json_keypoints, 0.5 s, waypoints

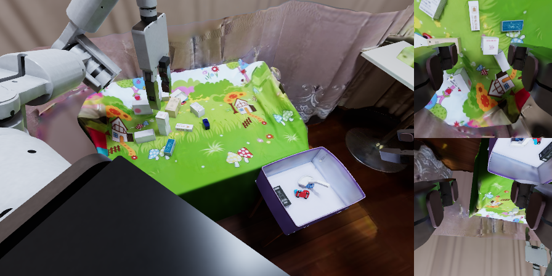R 695 -249 195, 24 69 -68, -95 33 -1, 101. L 445 526 187, -8 0 -100, -94 -33 7, 102. Base. Head 34 53. Camera 51 36 710, 50 35 -79, 57 -82 0
{"right": {"points": [665.6, -331.4, 277.3, 752.0, -268.5, 195.9, 637.6, -229.0, 194.8]}, "left": {"points": [453.6, 526.0, 306.3, 387.3, 506.3, 190.9, 501.9, 546.3, 182.4]}, "base": [0.0, 0.0, 0.000], "head": [0.601, 0.920]}

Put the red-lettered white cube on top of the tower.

{"done": true}
